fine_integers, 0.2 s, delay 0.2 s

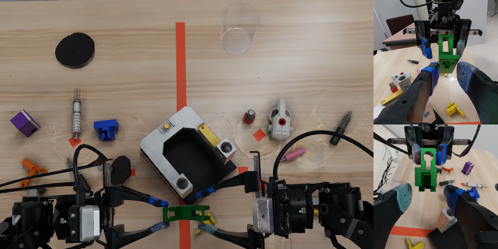R 199 -28 178, 3 99 -13, 98 0 19, 38. L 194 24 187, -1 -100 9, -98 -1 -18, 20. Camera 129 -4 816, 30 -1 -95, -4 -100 0
19860,-2770,17760,-12196,-14434,-12954,3814,19442,2377,18737,10531,-12779,13842,1990

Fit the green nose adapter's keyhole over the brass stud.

19784,-1142,17796,-12028,-14295,-13053,3311,19434,2357,18730,10529,-12781,13836,0
